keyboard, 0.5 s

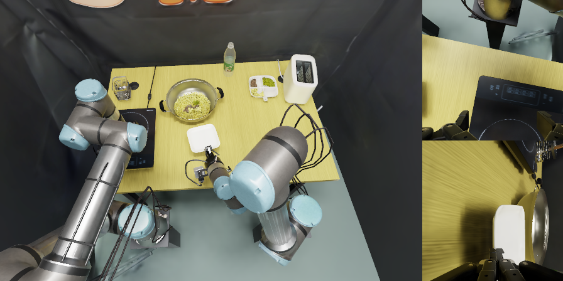R -21 1003 468, -23 59 78, -17 -81 56, 3. L -341 826 430, 0 100 0, -97 0 -26, 87. Camera 1096, 0 89 46, 100 0 0

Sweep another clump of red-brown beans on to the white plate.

R> d1 f22 s3 i1 x3 L> x1
